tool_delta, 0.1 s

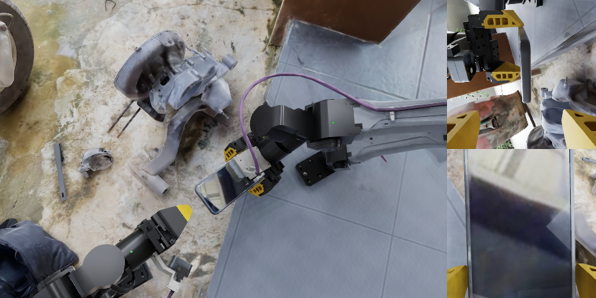R 40 653 103, -61 69 -39, -60 -7 80, 78. L -84 593 9, 71 40 58, -37 91 -17, 59. Camera 976, 0 97 24, 100 0 0

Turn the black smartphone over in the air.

R506501498499502499459 L500500500500500500501
